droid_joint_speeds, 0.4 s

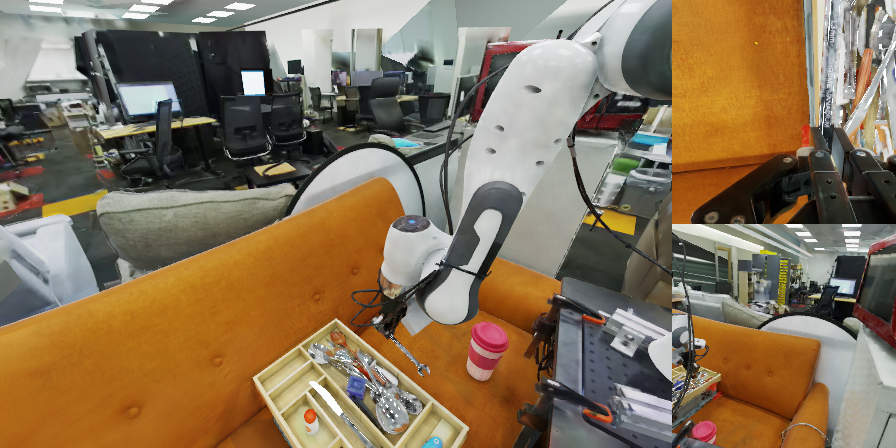R joints 21 45 -4 -124 4 174 30, 522 146 304, 9 -1 -100, 28 96 1, 11. Camera 324 594 907, 55 -68 -50, -79 -61 -3

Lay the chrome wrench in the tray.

[0.62, 0.00, -0.15, 0.24, -0.02, -0.22, 0.40, 1.00]
